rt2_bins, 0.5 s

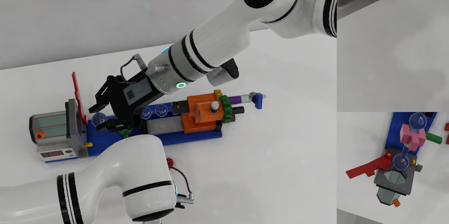R 395 122 236, 0 73 -69, -93 -25 -26, 25. L 292 39 58, 19 -6 -98, 33 95 1, 8. Camera 110 55 785, 45 -7 -89, -15 -99 0

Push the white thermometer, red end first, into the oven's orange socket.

0 128 128 128 128 128 128 150 131 185 128 128 130 147 255
